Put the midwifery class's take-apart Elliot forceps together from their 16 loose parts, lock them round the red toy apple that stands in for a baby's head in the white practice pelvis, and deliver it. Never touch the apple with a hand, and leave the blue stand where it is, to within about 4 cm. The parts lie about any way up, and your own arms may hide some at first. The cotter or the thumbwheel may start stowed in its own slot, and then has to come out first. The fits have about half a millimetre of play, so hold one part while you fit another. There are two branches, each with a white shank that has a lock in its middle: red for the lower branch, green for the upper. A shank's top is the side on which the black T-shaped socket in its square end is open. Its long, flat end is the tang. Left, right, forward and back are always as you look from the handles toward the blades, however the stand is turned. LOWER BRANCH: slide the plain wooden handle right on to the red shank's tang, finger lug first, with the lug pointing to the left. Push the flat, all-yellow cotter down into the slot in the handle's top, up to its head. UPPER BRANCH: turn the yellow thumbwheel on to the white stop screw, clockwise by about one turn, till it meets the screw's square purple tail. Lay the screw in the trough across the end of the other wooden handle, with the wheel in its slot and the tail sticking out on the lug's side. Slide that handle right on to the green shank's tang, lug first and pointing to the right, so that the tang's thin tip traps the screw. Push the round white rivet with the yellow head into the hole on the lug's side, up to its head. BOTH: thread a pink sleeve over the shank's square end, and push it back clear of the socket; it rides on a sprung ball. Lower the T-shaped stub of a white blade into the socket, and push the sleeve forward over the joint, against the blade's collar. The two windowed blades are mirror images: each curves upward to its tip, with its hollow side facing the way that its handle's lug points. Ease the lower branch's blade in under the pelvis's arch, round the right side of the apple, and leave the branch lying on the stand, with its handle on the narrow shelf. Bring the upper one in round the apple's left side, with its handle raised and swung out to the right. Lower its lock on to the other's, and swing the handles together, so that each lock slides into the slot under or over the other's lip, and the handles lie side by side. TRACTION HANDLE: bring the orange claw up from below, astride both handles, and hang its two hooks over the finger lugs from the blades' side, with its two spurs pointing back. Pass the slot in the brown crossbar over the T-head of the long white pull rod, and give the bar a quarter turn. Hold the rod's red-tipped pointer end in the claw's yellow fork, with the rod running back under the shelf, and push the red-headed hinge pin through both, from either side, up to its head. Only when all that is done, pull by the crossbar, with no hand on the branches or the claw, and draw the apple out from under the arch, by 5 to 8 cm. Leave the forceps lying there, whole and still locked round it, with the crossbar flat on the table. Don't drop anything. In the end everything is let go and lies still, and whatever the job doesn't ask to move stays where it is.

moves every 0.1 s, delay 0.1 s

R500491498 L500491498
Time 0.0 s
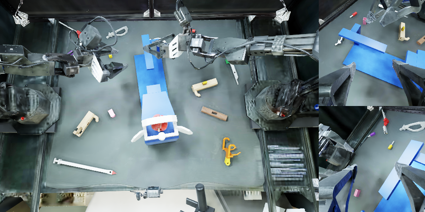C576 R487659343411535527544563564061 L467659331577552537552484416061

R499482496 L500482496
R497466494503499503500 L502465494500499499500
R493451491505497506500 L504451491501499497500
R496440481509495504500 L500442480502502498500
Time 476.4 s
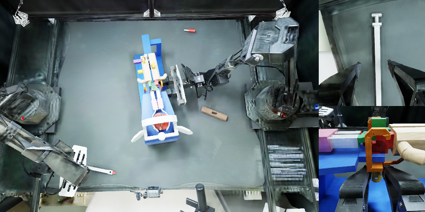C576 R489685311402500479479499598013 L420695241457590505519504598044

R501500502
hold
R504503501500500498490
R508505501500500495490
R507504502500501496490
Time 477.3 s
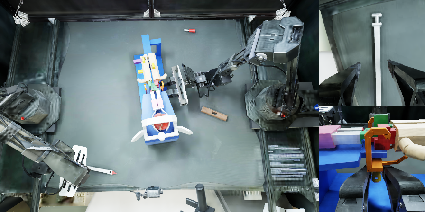C576 R491686310402504479479500598013 L420695241457590505519504598044

R498497503
R498497502
R498497503
R498498503
R498498503
R498498502
R498498502
R498498503
R498498503
R498499502
R499499502
hold
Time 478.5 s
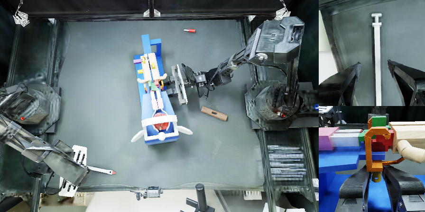C576 R490686311402503479479499598013 L420695241457590505519504598044

hold
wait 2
R499499503500500501490
R498498505500500502490
R498499508
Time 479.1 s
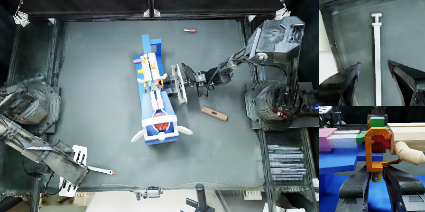C576 R490685312402502480480498598013 L420695241457590505519504598044

R499501509
R499501511
R498502512
R498502512
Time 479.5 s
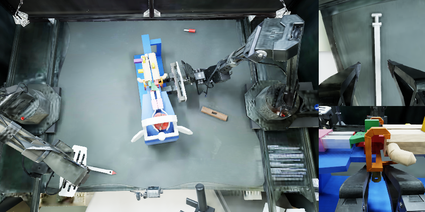C576 R489685314402501479479497598013 L420695241457590505519504598044

R498501512
R500502508
R500503504
R500503501
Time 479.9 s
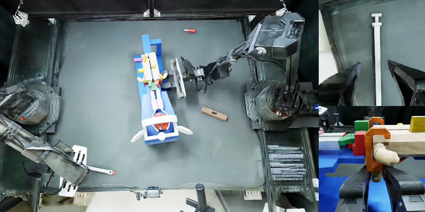C576 R489684317402501479479497598013 L420695241457590505519504598044

R500503501
R500503501
R500503502
R500503501
R500503501
R500502501
R501503501
R501503500
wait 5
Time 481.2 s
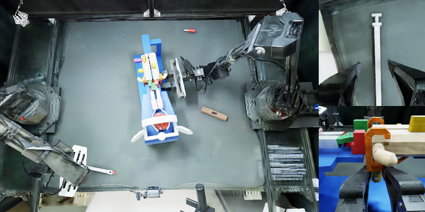C576 R489685317402501479479498598013 L420695241457590505519504598044

hold
hold
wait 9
R500503499
R500505499
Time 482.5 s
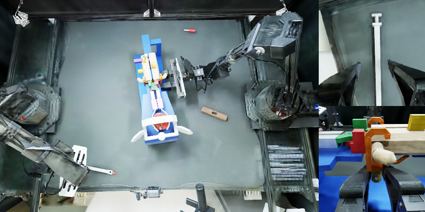C576 R489686318402501480480499598013 L420695241457590505519504598044

R500507499
R500507498
R500505499
R499502499
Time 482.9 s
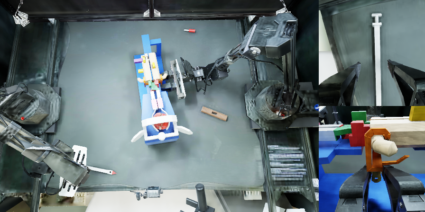C576 R489687317402501480480499598013 L420695241457590505519504598044

R500502499
R500502498
R500502498
R500502498
R500502498
R500502498
R500502498
R500502499
R500502499
R500502499
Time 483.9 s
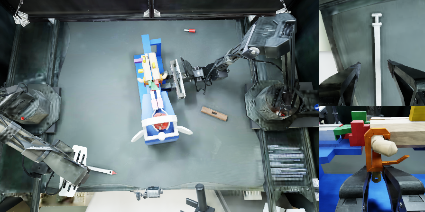C576 R489687318402500480480499598013 L420695241457590505519504598044

R500502499
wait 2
R500501499500500500522
R500501499500499500522
R500501499500499500517
hold
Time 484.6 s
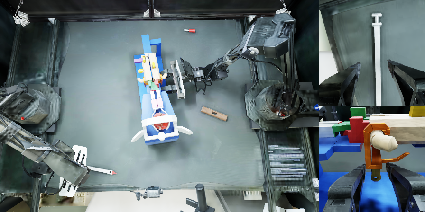C576 R489689318402501480480499598033 L420695241457590505519504598044

R500498499
R500497500
R499497500
R500497500
R499497500
R500497500
R500497500
R499496500
R500497500
R500497500
R500497499
R500497500
R500497500
R500497500
R500497500
R500497500
R500497500
R499496500
R499497500
R499497500
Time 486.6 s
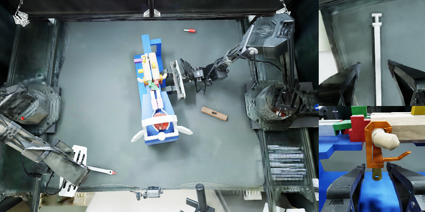C576 R489689317402501480480499598033 L420695241457590504519504598044

R509497501
R518497503
R529497506
R534496508
R529496500500501494512
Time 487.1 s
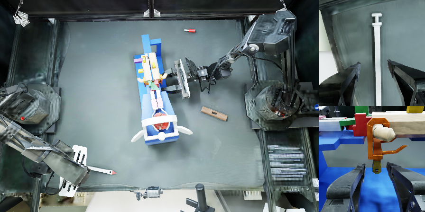C576 R496689319402501479479498598033 L420695241457590504519504598044

R522496491501501487512
R519499481502503478507
R521502474502505471500
R529506475500509467500
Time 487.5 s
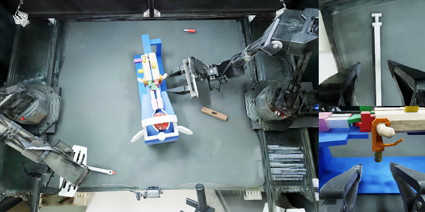C576 R502688317403519483482500598045 L420695241457590504519504598044

R537510478499512465500
R545512484497516465500
R550513485496518466500
R555513484495519466500
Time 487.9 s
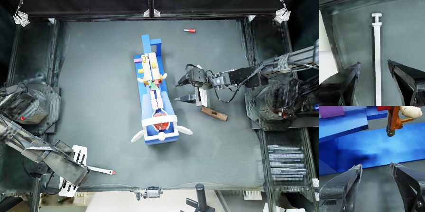C576 R514690310418557496499505600045 L420695241457590504519504598044

R558513482493519467500
R561510478492519467500
R563507475492518466500
R561501470492515466500
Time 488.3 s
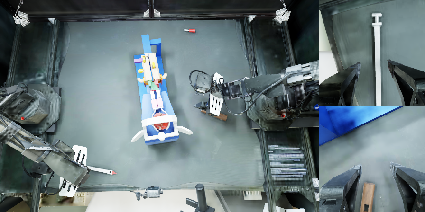C576 R537695302452588507528508596045 L420695241457590504519504598044

R560496468491513466500
R553493469492511469500
R546491471492509472500
R530498479495505481500
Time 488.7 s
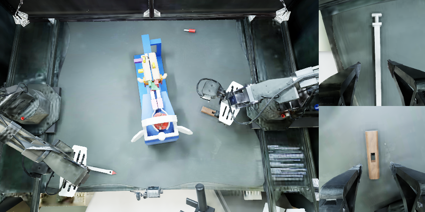C576 R555694294486599503542503591045 L420695241457590504519504598044

R517507487497503488500
R506508494499502494500
R502504498
R501502499
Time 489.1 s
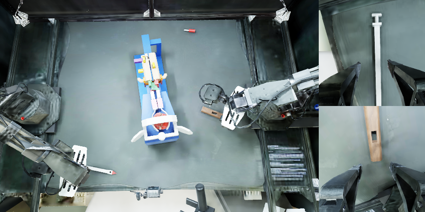C576 R561695289499600499545501589045 L420695241457590504519504598044

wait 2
R500505500500497499500 L497505502501500499500
R499509500499495499500 L495509503502500498500
R498511501498493499500 L491513505503501498500
R501513503498493498500 L490514505503501498500
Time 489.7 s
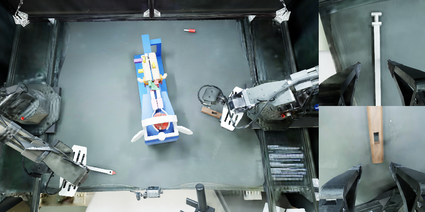C576 R560697289499600498540502592045 L419697241459591506519502598044

R502510504499496498500 L492510505503501498500
R503506503 L495505504
R504503501 L497502502
R504503501 L498501502
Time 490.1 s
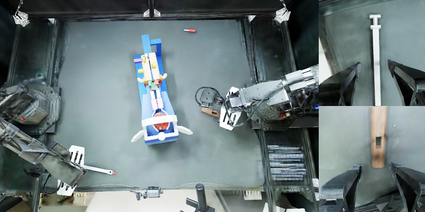C576 R560698289499600497537503593045 L418699242460591508520500598044

R504503502 L497501502
R504503502 L498501501
R504503502 L498501502
R504503502 L498501502
R504503502 L498501502
R503501501 L498502502
R503501501 L498502502
R502501501
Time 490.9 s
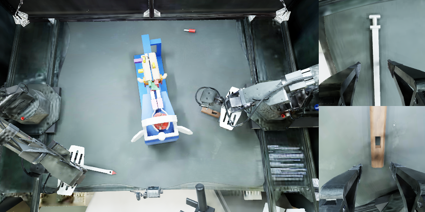C576 R560699290500600497537503593045 L418700242460591508520500598044

R503502501 L498501501
R503502501
R502501501
R502501501
R502501501
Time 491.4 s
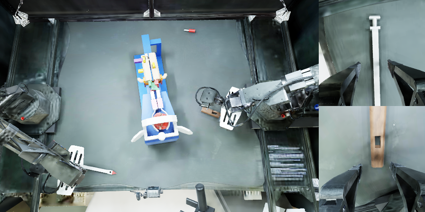C576 R560699290500600497537503593045 L417700242460591508520500598044

R502501501
R502501501
R502501501 L500499501
R502501501 L500500503
R502501501 L500499503
R502501501 L501499502
R502501501 L502499499
R502501501 L502498497
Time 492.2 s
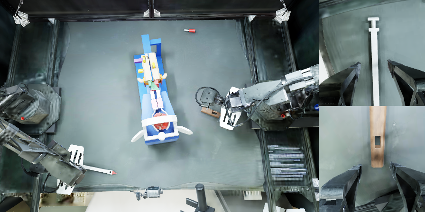C576 R560699290500600497537503593045 L417700243460591509520499598044

R503502501 L502499498
R502501501 L502498498
R502501501 L502498498
R502501501 L502499498
R502501501 L502499498
R502501501 L502498498
R502501501 L502499498
R502501501 L502499498
R502501501 L502498498
R502501501 L502498498
R502501501 L502498498
R502501501 L502499498
R502501501 L502498498
R502506501 L500504498499500500489
R501511500 L499508499499500500489
R501513501 L497512500500500500493
R501513501 L495514501
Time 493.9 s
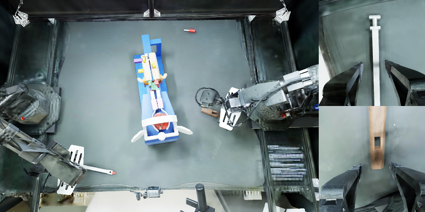C576 R561702290500600497537502593045 L417702242461592508519500598034

R501513501 L494514502
R501512500 L494514502
R501508500 L496510502
R501504500 L497506501
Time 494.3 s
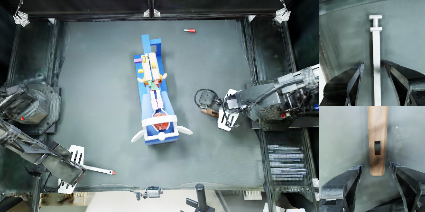C576 R561706290501600497537502593045 L416705242461592508519499598034

L497504502
L498503501
L498503501
L498503501
L498503501
L498503501
L498503501
L498503501
L498503501
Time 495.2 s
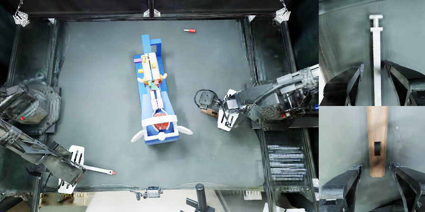C576 R561706290501600497537502593045 L416706243461592508519499598034

L499502501
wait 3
L499501502
L498501505
L499501504
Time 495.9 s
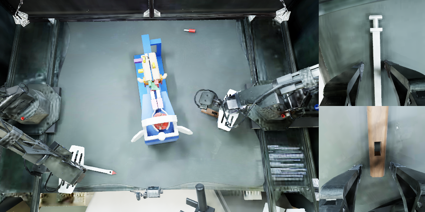C576 R561706290501600497537502593045 L416706243460591508520500598034

L499501503
L500500501
L500500499
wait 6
L501501502
L501501504500500501500
L500501504
L501501503
L501501502
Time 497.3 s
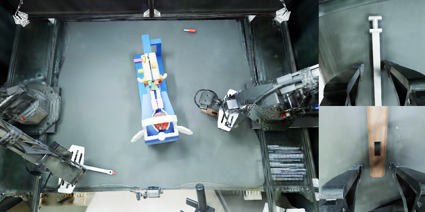C576 R561706290501600497537502593045 L416706243460591508520500598034

L501501502
L501501502
L501501502
L501501502
hold
L501500502
L501500502
L501500502
L501500502
L501500502
L501501502
L501501502
L501500502
L501500502
L501500502
L501501502
L501501502
R499500500500500500460 L501500502500500500467
R499500500500500500460 L501501502500500500467
R499499500500500500469 L501500500500500500481
R500500500500500500477 L500501499500500500490
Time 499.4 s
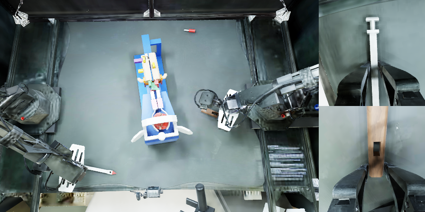C576 R561706290500600497537502593024 L415706244459591509520500598011

R500500500500500500477 L501501499500500500490
R500500500500500500477 L501500499500500500490
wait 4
R500490500 L501491500
R500480500 L500480500
R500470500 L503471501499494499490
R496463499 L508464501498487496490
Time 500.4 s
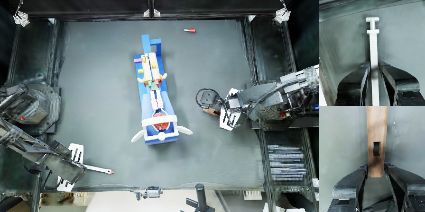C576 R562701290502600498537502593024 L414703245457590510519498598011

R488461499498503502490 L513464504499476493490
R482461498496505503490 L515466508500469491490
R468458497490509505490 L514470510502465490490
R458454495485512507490 L514472510502463490490
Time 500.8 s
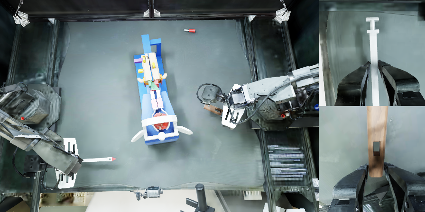C576 R559691289501600494540505592024 L417693247461592500490495599011

R448450496482514510490 L515474509502462489490
R444448495480514512490 L515475510502462489490
R443448496480513514490 L516476511502463488490
R442446498480513515490 L516477511502463488490
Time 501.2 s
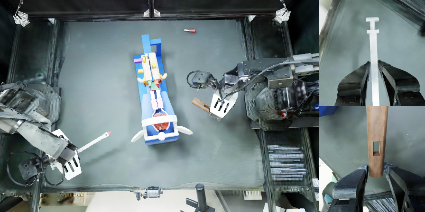C576 R543675287488596474552529581024 L421686251474596491444493583011

R441446501481512517490 L517476513501463488490
R440445503481511518490 L518475514500463487490
R441445505482511519490 L519474516499462487490
R442444508482511520490 L519473516498462487490
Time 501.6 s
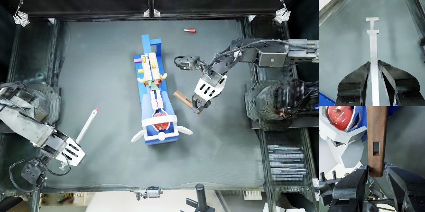C576 R524659287468583455555555562024 L425679257492599486412499548011

R442443511483511522490 L519473516497463488490
R443443514484512523490 L519473517496463488490
R443443518484513523490 L519473518496462488490
R444444520484513523490 L519472518495462489490
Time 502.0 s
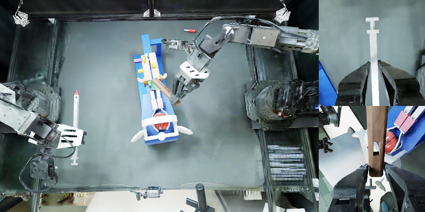C576 R502641291441560446546580538024 L431670264513598486401512495011

R448449522486514522490 L519472518495463489490
R453453523487514520490 L521471518494463488490
R461464519490513517490 L523469518494463487490
R468470518492512514490 L524467518493463487490
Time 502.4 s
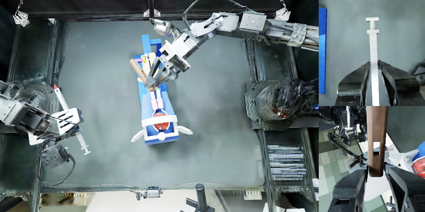C576 R486629298422537449533593517024 L435664271527596492416519449011

R481477511496507510490 L524466519493463486490
R491482504498502506490 L524466519492463485490
R497484501500500505490 L523466520492464484490
R498485500501500504490 L524466521492464484490
